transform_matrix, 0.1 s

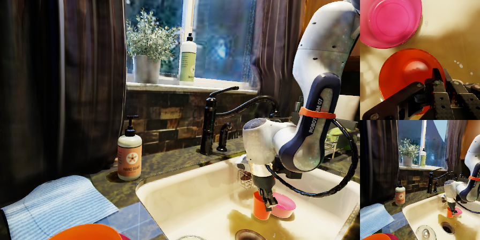R 427 -9 81, -8 -34 -94, -86 51 -11, 6. Camera 107 596 509, 84 -51 -20, -51 -86 7
matrix: -0.512 -0.855 -0.083 0.427 -0.794 0.508 -0.336 -0.009 0.329 -0.106 -0.938 0.081; gripper: 0.006

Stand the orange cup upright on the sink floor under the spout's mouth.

matrix: -0.479 -0.874 -0.081 0.434 -0.817 0.477 -0.325 -0.011 0.322 -0.089 -0.942 0.072; gripper: 0.000
